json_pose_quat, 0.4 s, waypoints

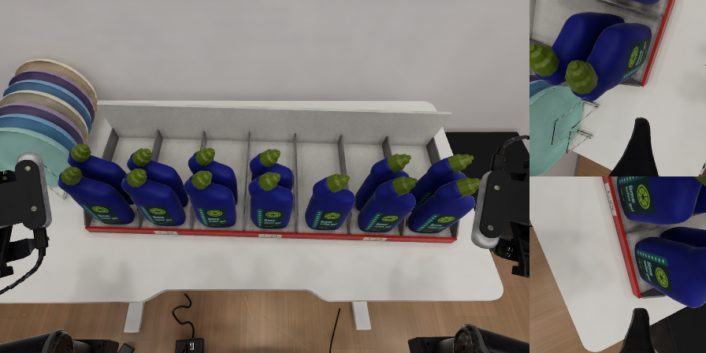R 176 -326 309, 36 0 -93, 90 -25 35, 60. L 178 326 312, 38 0 -92, -90 -25 -37, 60. Camera 1 4 725, 51 -1 -86, -1 -100 1
{"right": {"position": [0.176, -0.326, 0.309], "rotation": [0.112, 0.777, 0.602, 0.147], "gripper": 0.060}, "left": {"position": [0.178, 0.326, 0.312], "rotation": [0.120, -0.775, 0.601, -0.154], "gripper": 0.060}}

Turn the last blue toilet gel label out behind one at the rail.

{"right": {"position": [0.176, -0.325, 0.309], "rotation": [0.116, 0.776, 0.604, 0.143]}, "left": {"position": [0.177, 0.326, 0.309], "rotation": [0.115, -0.780, 0.597, -0.147]}}
